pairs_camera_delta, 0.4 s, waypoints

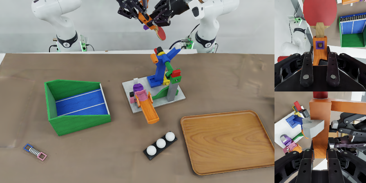R 26 -288 851, 62 57 54, 76 -28 -58, 23. L 52 -285 871, -75 28 60, -3 89 -46, 31. Camera 896, 2 -58 -82

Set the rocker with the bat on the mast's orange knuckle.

R: position x=+0 y=-1 z=-3 rotation rx=-0.3 ry=+0.1 rz=+0.2 grip=-23 | L: position x=+0 y=+1 z=+2 rotation rx=+0.0 ry=+0.6 rz=-0.3 grip=+15
